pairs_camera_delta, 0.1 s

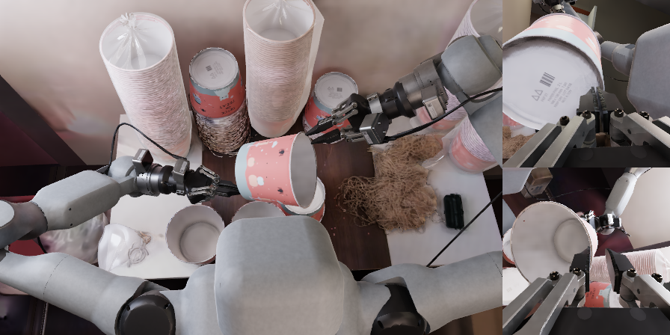R 120 -60 861, -82 33 46, -54 -69 -47, 21. L -25 52 987, 94 12 -32, -28 80 -54, 3. Camera 1333, -1 -37 -93

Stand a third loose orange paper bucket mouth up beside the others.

R: position x=+0 y=+0 z=+0 grip=+1 | L: position x=+3 y=+3 z=-4 rotation rx=-1.1 ry=+1.8 rz=-0.6 grip=-3
